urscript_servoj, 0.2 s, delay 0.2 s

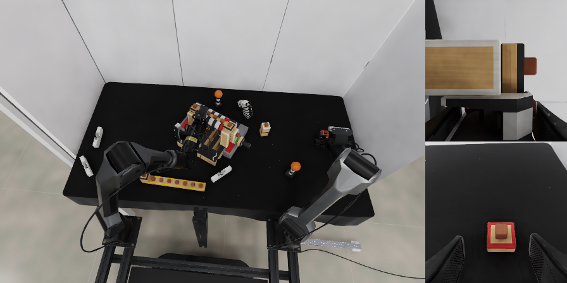R joints -45 112 -49 -58 -39 29, 397 -525 42, 86 -8 -50, -9 -100 1, 60. L joints -51 112 -52 -39 -62 -67, 405 13 155, 96 -28 -3, 3 -1 100, 61. Camera -158 -24 922, 50 0 -87, 3 -100 2
servoj([-0.7802, 1.9598, -0.8475, -1.0137, -0.6784, 0.5094]) # right
rq_move(103) # right
servoj([-0.8931, 1.9462, -0.9111, -0.6889, -1.0804, -1.1722]) # left
rq_move(101) # left

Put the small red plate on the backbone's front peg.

servoj([-0.7930, 1.9665, -0.8431, -1.0135, -0.6945, 0.5139]) # right
rq_move(100) # right
servoj([-0.8931, 1.9462, -0.9110, -0.6908, -1.0805, -1.1704]) # left
rq_move(204) # left
